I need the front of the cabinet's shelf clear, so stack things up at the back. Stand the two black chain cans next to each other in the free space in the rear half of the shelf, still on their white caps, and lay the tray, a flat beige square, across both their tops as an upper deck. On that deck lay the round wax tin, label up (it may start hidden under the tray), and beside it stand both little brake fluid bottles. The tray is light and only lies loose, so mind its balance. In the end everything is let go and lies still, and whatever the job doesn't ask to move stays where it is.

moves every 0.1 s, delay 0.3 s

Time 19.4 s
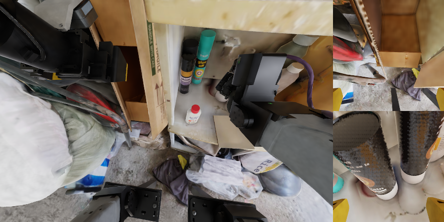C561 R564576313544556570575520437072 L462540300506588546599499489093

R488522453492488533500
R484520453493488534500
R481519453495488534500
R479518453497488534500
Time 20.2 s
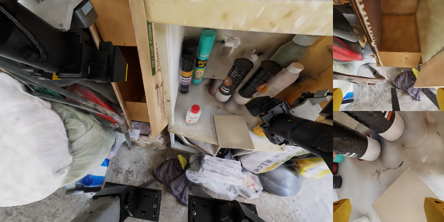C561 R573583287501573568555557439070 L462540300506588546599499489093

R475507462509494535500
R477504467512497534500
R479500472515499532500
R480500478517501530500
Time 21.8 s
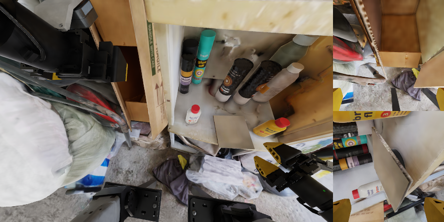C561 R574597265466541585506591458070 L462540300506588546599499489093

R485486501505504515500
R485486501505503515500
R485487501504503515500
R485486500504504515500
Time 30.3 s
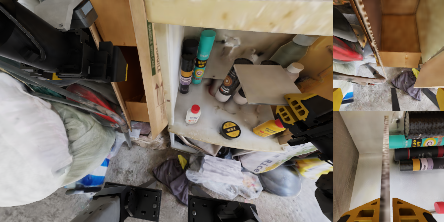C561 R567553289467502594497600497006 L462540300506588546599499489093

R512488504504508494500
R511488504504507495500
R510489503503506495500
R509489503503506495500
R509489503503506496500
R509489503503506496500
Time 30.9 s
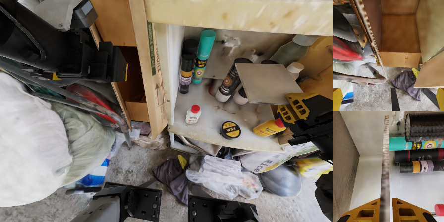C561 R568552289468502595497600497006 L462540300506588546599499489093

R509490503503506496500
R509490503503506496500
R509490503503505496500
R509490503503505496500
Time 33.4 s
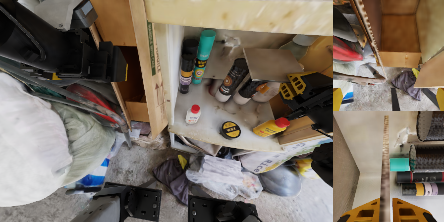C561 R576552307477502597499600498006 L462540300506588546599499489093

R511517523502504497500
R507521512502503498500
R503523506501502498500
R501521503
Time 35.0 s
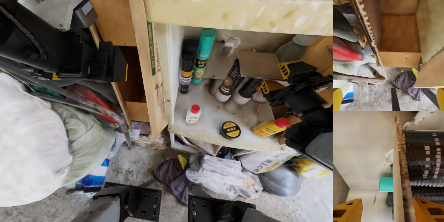C561 R581561319482500598501600500049 L462540300506588546599499489093

R497518497496500503500
R496514490497498502500
R494508482498497501500
R492508469498497501500
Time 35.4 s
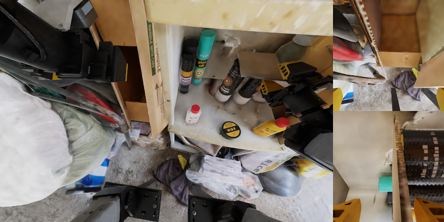C561 R581562319482500598500600500049 L462540300506588546599499489093

R491504459499496500500
R486501457500495494500
R479502460500493489500
R470507465500491482513
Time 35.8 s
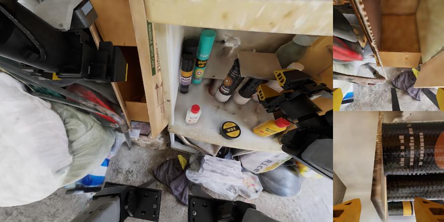C561 R580566313482503598497600497049 L462540300506588546599499489093

R467512466499490478513
R468519468499490476515
R471525469500491475509
R474532471500491475512
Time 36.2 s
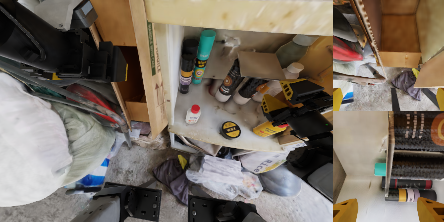C561 R575564302479503598513599500062 L462540300506588546599499489093

R475535472500491475508
R477535474501491474512
R478534474502490474508
R480536476502490475511
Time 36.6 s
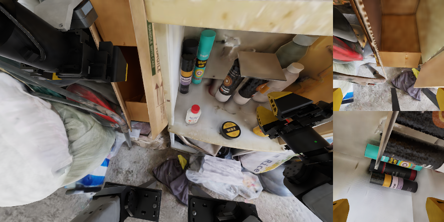C561 R569570294476508597538593502078 L462540300506588546599499489093

R480536476503491475507
R481536477503491475500
R482535478503491476500
R484533480504491476500
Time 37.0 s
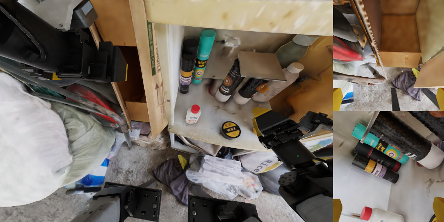C561 R566578289474513596561579506092 L462540300506588546599499489093

R484534481504491478500
R484534482503491479500
R486531483504491478500
R488529484503492477500
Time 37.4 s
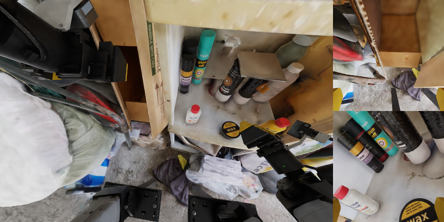C561 R565587284475518595581558510092 L462540300506588546599499489093

R490528485503492478500
R489520489502494485500
R490519490501494487500
R491517490501495488500
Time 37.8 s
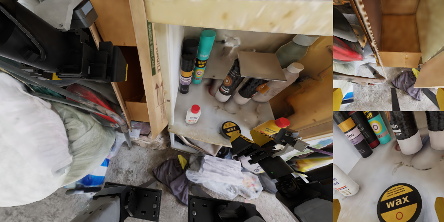C561 R565596281475524594593533517092 L462540300506588546599499489093

R492520490499495490500
R492515491499496495500
R492512492499496496500
R494510493500497496500
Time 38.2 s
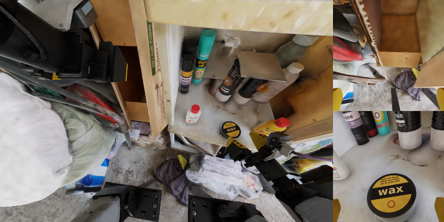C561 R565600279475527593596517521092 L462540300506588546599499489093

R495510493500497496500
R494511493500497496500
R494509493500497497500
R495508494500497498500
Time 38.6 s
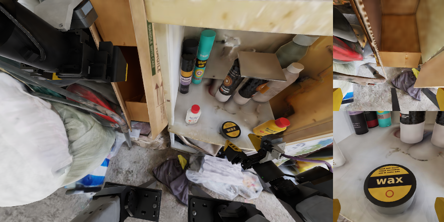C561 R565603278476530592597507523092 L462540300506588546599499489093

R495506495
R494504495500498503500
R493502495500499505500
R492501496500499506500
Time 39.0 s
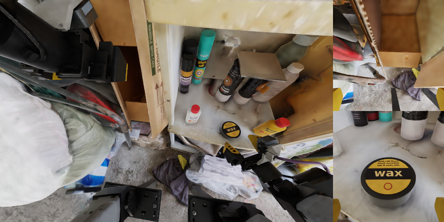C561 R565605278476531592597499526092 L462540300506588546599499489093

R492501496499500507500
R492501496499500507500
R492501496499500508500
R491501496500499508500
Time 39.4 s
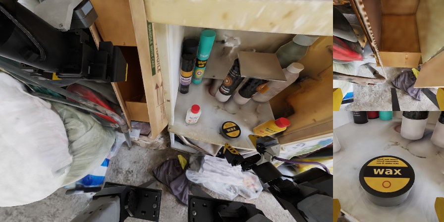C561 R566605278476532592597497526092 L462540300506588546599499489093

R491501496500499508500
R491501496500499508500
R491500496500499508500
R491500496500499508500
R491500496500499508500
R492500496500499508500
R492500496500499508500
R492500496500500508500
R491500496500500508500
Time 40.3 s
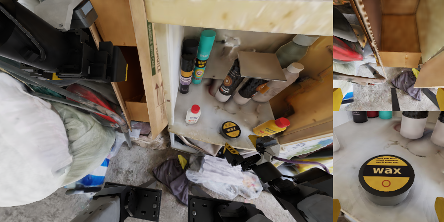C561 R566605278476532592597497526092 L462540300506588546599499489093

R491500496500500508500
R491501496500500508500
R491501496500500508500
R491501496500500508500
R491501496500500508500
R491501496500500508500
R491501496500500508500
R491501496500499508500
R491499497500499507500
R493498498501499505500
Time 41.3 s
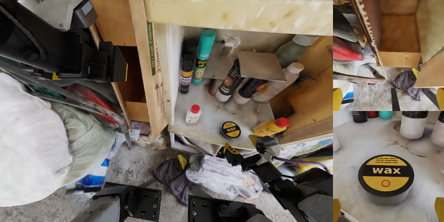C561 R566605278477532592597498525092 L462540300506588546599499489093

R495497499501499503500
R496497499
R496497499
R496497499
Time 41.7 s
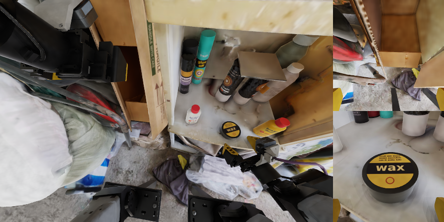C561 R565606277475532592597502525092 L462540300506588546599499489093

R497497500
R497497500
R498492502504499500500
R499488504507500499500
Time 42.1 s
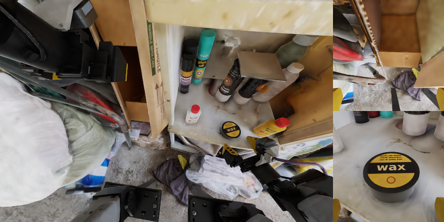C561 R564606277475532591597503525092 L462540300506588546599499489093

R498484507509500498500
R499480510511500495500
R504486514508501492500
R506494518504501490500
R507501527501500491500
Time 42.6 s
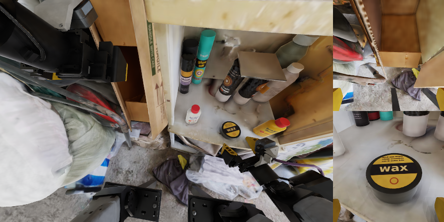C561 R563605277477529593597505523092 L462540300506588546599499489093

R508506535499500493500
R507504536500501493500
R509498535502503492500
R511493529504504492500
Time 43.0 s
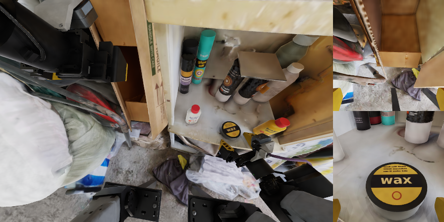C561 R560607282473529592596505527092 L462540300506588546599499489093

R511492523504504493500
R512493517504504493500
R511493513504503493500
R510494510503502494494
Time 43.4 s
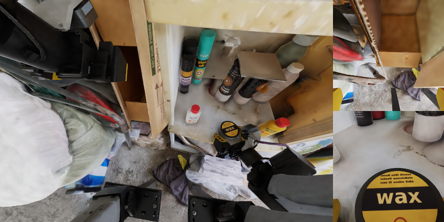C561 R559609289472531591596505528092 L462540300506588546599499489093

R509494509503502494494
R509494509503502494488
R508494508503502494488
R508494508503501494488
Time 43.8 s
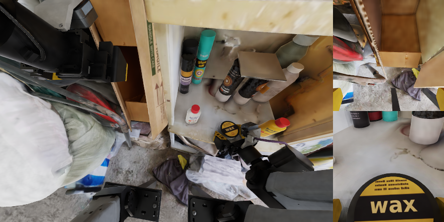C561 R559609290473531591596504527087 L462540300506588546599499489093

R508494508503501494488
R507494508503501494488
R507494508503501494488
R507495508503501494494
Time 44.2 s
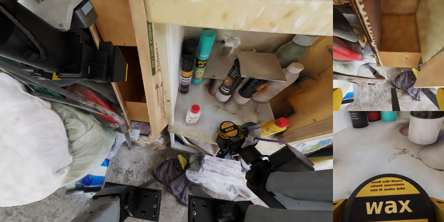C561 R560609290474531591596504527071 L462540300506588546599499489093

R507494508503501494494
R506491507502501496494
R505488506501501497504
R506476508500503498500
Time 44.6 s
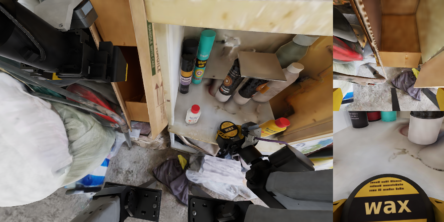C561 R560609290474531591596504527071 L462540300506588546599499489093

R509464511500506498500
R511450516500510497500
R513444518500514498500
R518439519500517499500
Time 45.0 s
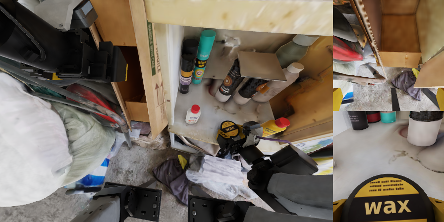C561 R560604291475531592597504525071 L462540300506588546599499489093

R524438518500520500500
R531436516501522501500
R533433514502523500500
R533432510504522499500
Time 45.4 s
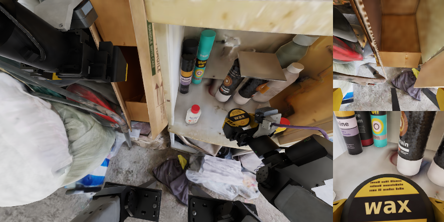C561 R564582297488528595599499513071 L462540300506588546599499489093

R531431508507521498500
R526438505508518497500
R521444503509516497500
R516454502508512496500
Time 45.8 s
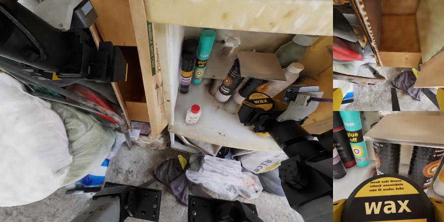C561 R571567299503526596600501497071 L462540300506588546599499489093

R513460502508510495500
R510464502508507494500
R507466502508505494500
R506465503508504493500
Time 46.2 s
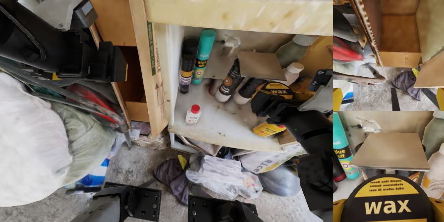C561 R575561299512526596599504486071 L462540300506588546599499489093

R506463503509504492500
R506463503509503491500
R505463503509503491500
R505463503509503491500
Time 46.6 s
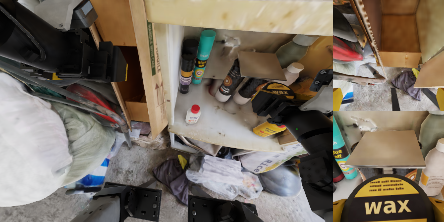C561 R575562299513528595599505485071 L462540300506588546599499489093

R505463503509503491500
R505462503510503491500
R505462503510503491500
R505462503510503491500
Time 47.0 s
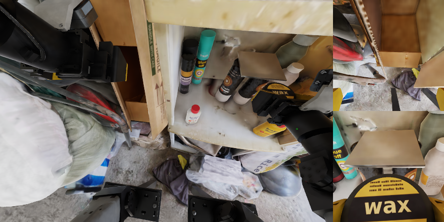C561 R575562299513528595599506484071 L462540300506588546599499489093

R505462503510503491500
R505462503510503490500
R505462503510503490500
R505462503510503490500
R505462503510503490500
R505462503510503490500
R505465503509502491500
R504473503507502493500
R503485502504501496500
R502493502502501497500
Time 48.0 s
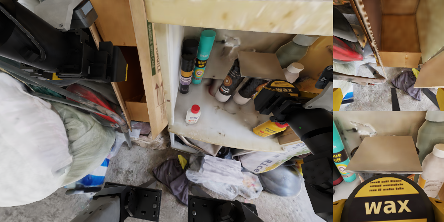C561 R576556299516523596599502483071 L462540300506588546599499489093

R501494501502500498500
R501494501502500498500
R501494501502500498500
R501494501502500498500
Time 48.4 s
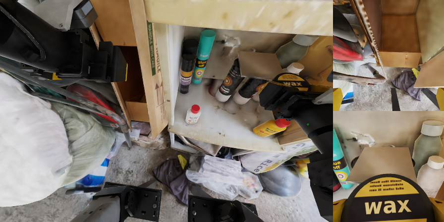C561 R576554300517521596598501482071 L462540300506588546599499489093

R504494508502501498500
R507493515501502498500
R509493529501502498500
R511494539501503498500
R511495537501503499500
R511494538503504499500
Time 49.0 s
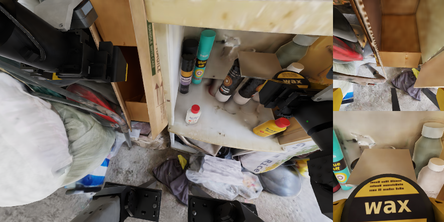C561 R576553303517521596598500482071 L462540300506588546599499489093

R511491540504505498500
R510491544505504498500
R510490546505504499500
R511490546506505499500
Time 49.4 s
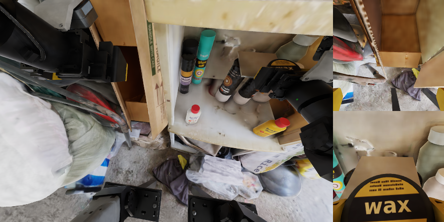C561 R578553318518522596598499482071 L462540300506588546599499489093

R509490542506504499500
R508497539504504499500
R508503538502503500500
R507515529497503501500
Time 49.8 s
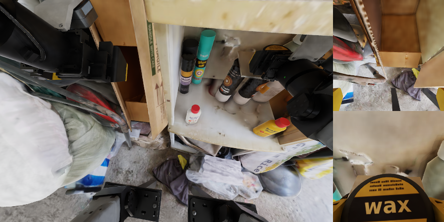C561 R579551330519520596598499481071 L462540300506588546599499489093

R505526520492502502500
R504526510491502502500
R503524507490501501500
R502524504491501501500
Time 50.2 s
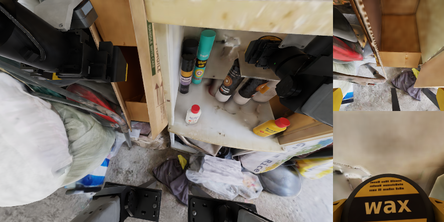C561 R580552339520520596598499480071 L462540300506588546599499489093

R502526503492501501500
R502528502493500501500
R502529502493500501500
R501526501494500501515
